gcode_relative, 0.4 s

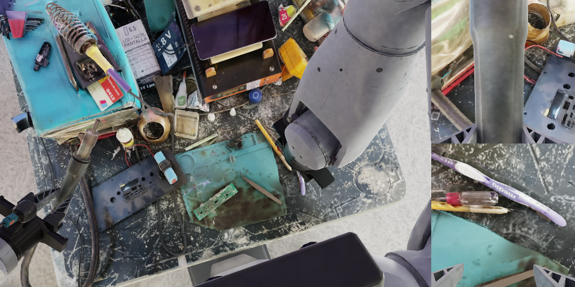R 199 -172 116, 0 0 -100, -95 -30 0, 39. L 275 266 127, 50 -55 -67, -76 -64 -4, 24. Camera 104 21 908, 22 -7 -97, -32 -95 0

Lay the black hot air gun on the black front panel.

T1 G91 G1 X0.0 Y0.0 Z0.0 A0.0 B0.0 C0.0 S39.6
T2 G91 G1 X-38.0 Y-23.1 Z-20.4 A8.3 B4.8 C-21.8 S0.0
